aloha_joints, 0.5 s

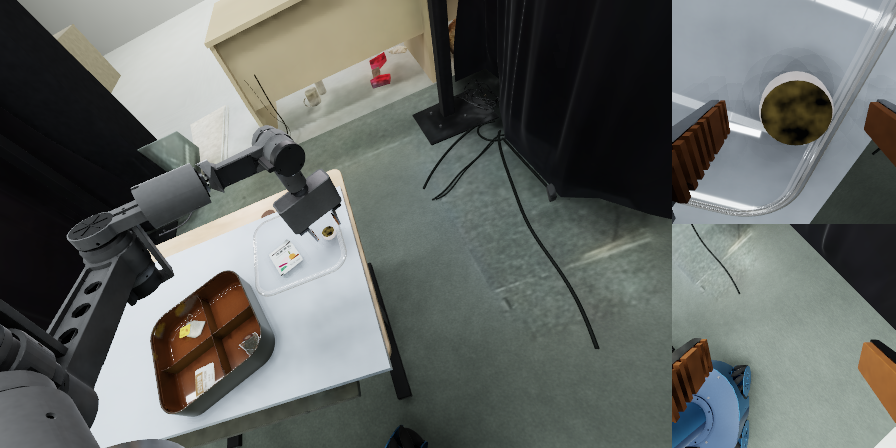R joints -81 2 112 -75 124 25, 372 -490 445, 47 1 -89, 1 -100 -1, 68. L joints -18 41 -69 -85 75 -86, 559 499 35, 0 0 -100, 91 -42 0, 62. Base. Head 38 59. Camera 293 29 644, 35 56 -75, 51 -79 -35
[-0.313, 0.721, -1.197, -1.475, 1.303, -1.500, 0.91, -1.407, 0.037, 1.955, -1.306, 2.172, 0.430, 1.00, 0.000, 0.000, 0.000, 0.663, 1.033]

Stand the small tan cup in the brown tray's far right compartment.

[-0.285, 0.738, -1.171, -1.468, 1.276, -1.496, 0.78, -1.407, 0.037, 1.955, -1.306, 2.172, 0.430, 1.00, 0.000, 0.000, 0.000, 0.663, 1.033]
